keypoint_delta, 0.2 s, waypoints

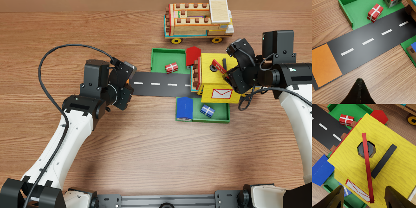R 225 690 344, -32 84 44, 82 2 57, 45. L -83 756 328, 42 74 53, 84 -9 -54, 0. Camera 908, 1 94 34, 100 -1 0

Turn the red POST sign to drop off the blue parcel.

R511487480506495525525496510 L476489483471509511467508505
